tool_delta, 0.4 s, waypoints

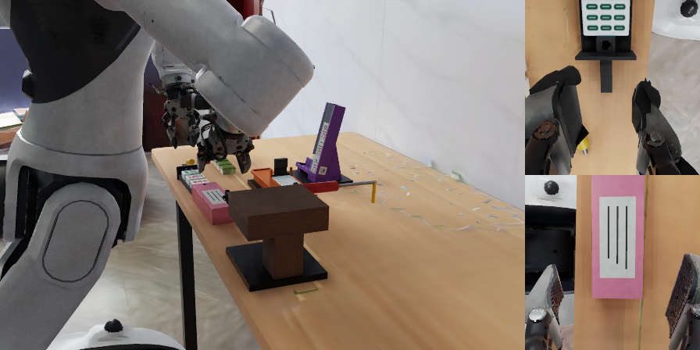R -89 329 1071, -24 78 57, 93 2 37, 82. L -202 352 1347, 13 92 -36, -93 -1 -36, 35. Camera 442, 0 31 95, 100 0 0

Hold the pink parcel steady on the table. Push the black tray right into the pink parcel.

R482499526501500498501 L484498511501500500501
